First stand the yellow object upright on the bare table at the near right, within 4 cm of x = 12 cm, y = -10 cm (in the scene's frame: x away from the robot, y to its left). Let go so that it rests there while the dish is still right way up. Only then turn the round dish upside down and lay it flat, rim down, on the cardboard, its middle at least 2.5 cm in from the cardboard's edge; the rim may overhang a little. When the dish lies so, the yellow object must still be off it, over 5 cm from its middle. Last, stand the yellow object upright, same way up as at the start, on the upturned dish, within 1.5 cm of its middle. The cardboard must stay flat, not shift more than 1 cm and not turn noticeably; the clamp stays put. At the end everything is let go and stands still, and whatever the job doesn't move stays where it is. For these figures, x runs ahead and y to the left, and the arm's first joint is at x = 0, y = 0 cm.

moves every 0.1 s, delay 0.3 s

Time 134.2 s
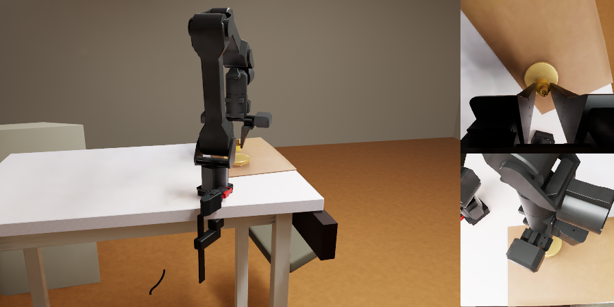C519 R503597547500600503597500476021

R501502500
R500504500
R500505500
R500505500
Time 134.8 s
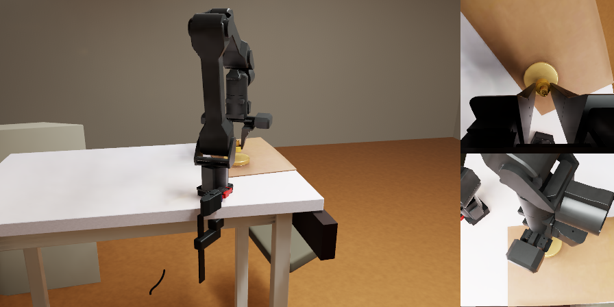C519 R504598547501600503597500476021

R500505500
R500505501
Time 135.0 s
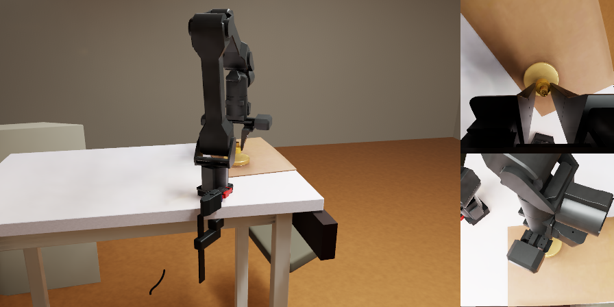C519 R504599547500600503597500476021

R500505500
R500505500
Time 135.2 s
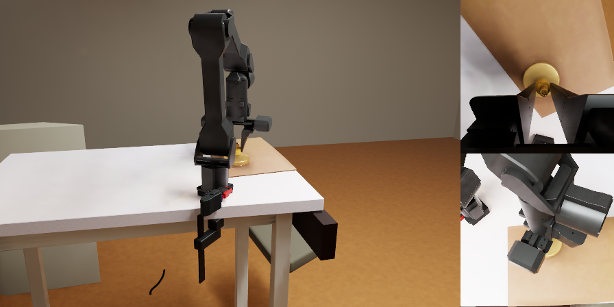C519 R504600547500600503597500476021

R499505500
R499505500
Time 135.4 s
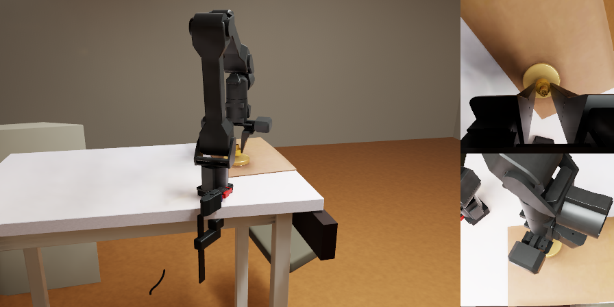C519 R504601547501600503597500476021

R500503499
hold
